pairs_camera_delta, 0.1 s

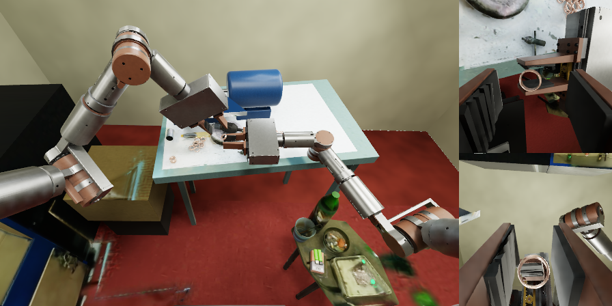R -6 -35 655, -100 2 5, -1 80 -60, 21. L -36 -76 610, 49 43 76, 87 -29 -40, 40. Base. Head 0 49. Camera 589, 0 -65 -76

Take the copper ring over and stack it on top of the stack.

R: position x=-2 y=+0 z=-1 rotation rx=-0.3 ry=-0.5 rz=+0.6 grip=-21 | L: position x=+0 y=-1 z=-1 rotation rx=+0.0 ry=+0.1 rz=-0.1 grip=-1 | base forward=+0 left=+0 turn_left=+0.0 | head pan=+0.0 tilt=-0.1
